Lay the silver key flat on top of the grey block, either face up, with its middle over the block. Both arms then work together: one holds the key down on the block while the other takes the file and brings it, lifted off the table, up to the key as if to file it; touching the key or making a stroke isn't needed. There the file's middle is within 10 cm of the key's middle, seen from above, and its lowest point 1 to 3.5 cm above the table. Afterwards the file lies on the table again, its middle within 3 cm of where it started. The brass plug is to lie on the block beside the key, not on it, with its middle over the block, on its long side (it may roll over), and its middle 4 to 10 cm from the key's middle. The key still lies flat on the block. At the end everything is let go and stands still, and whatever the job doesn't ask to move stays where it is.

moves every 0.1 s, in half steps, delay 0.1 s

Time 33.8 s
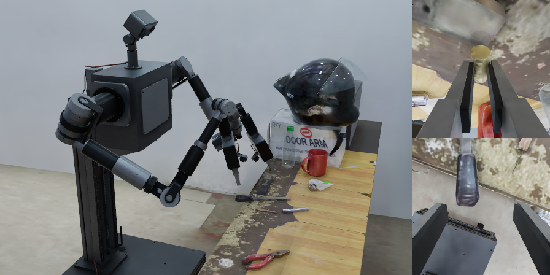C520 R529695662524597499501499400046e469687619 L567705710546588506485501599009e531690778 E500537

L489500489
Le491506493
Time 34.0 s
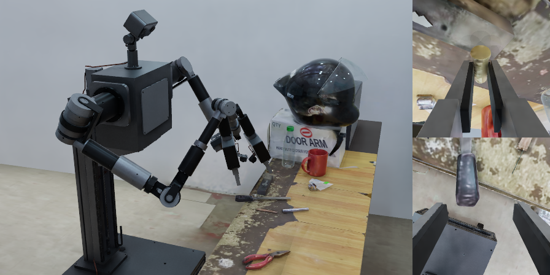C520 R529695662524597499501499400046e469687619 L565705709546588506484501599009e530690776 E500537

Le492506495
hold
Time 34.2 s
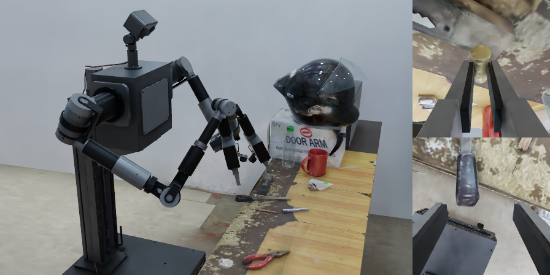C520 R529695662524597499501499400046e469687619 L565705709546588506485501599009e530691775 E500537

hold
hold
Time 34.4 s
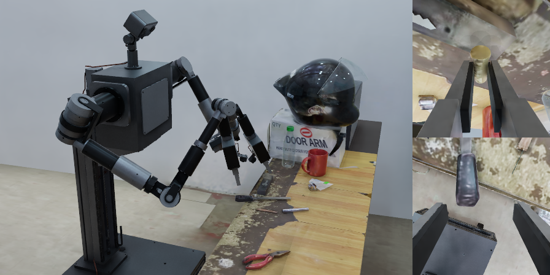C520 R529695662524597499501499400046e469687619 L565705709546588506484501599009e529691775 E500537

L497510499
L497518497
L497520497
